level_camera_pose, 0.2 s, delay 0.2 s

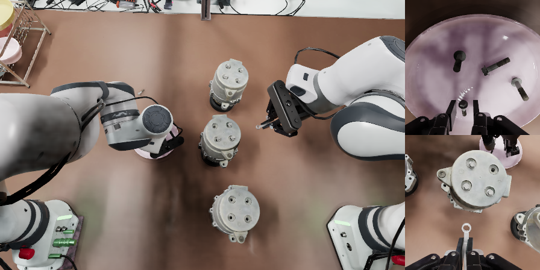R 204 608 279, -37 93 3, -32 -15 94, 7. L -170 816 350, -20 93 32, -86 -1 -51, 27. Camera 838, 2 93 37, 100 -2 0
R551652320463593503468485594007 L458704337480593532414499449027

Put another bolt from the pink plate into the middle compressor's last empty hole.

R551652320463593503468485594000 L458705338480593532414499449028
